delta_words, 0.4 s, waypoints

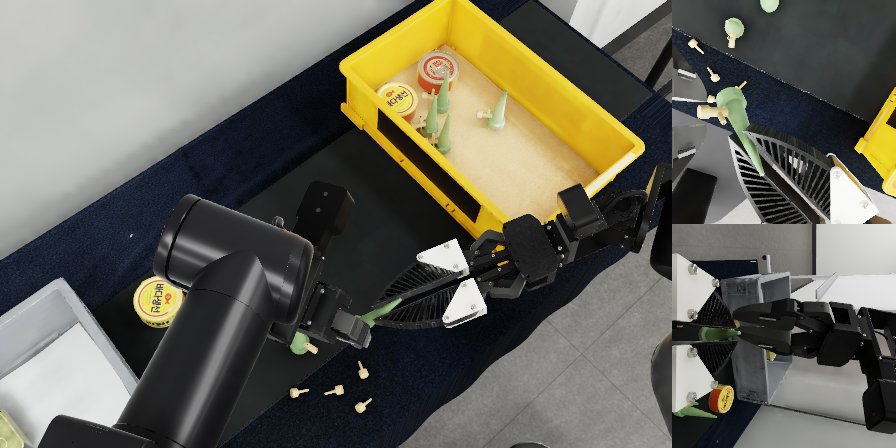R 59 909 337, -92 23 -31, -33 -6 94, 13. L 17 913 306, 36 93 6, 86 -30 -42, 21. Camera 1117, 0 89 45, 100 0 0

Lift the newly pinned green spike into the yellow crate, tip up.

R right 0 tipaway 0 close 13 L left 2 down 1 near 2 tipaway 4 ccw 2 tipright 2 open 5
